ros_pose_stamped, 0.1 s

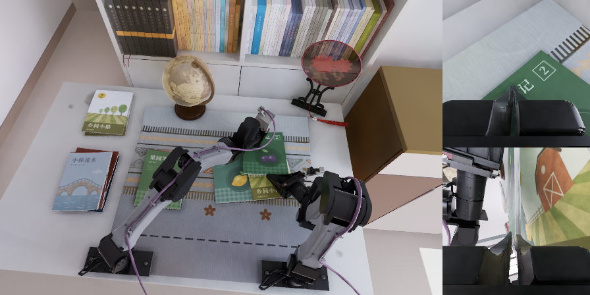R 323 -207 53, 77 58 -26, -23 -13 -96, 6. L 521 -181 28, 72 -57 -40, -63 -78 -1, 0. Camera -100 -35 966, 50 2 -87, 7 -100 2
right_pose: {position: {x: 0.3228, y: -0.2067, z: 0.0531}, orientation: {x: -0.705, y: 0.367, z: -0.261, w: 0.548}}
right_gripper: {position: 0.0063}
left_pose: {position: {x: 0.5215, y: -0.1806, z: 0.0283}, orientation: {x: 0.786, y: -0.282, z: 0.520, w: 0.178}}
left_gripper: {position: 0.0000}

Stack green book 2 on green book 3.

right_pose: {position: {x: 0.3284, y: -0.2069, z: 0.0573}, orientation: {x: -0.680, y: 0.384, z: -0.244, w: 0.575}}
right_gripper: {position: 0.0000}
left_pose: {position: {x: 0.5071, y: -0.1809, z: 0.0090}, orientation: {x: 0.801, y: -0.302, z: 0.483, w: 0.185}}
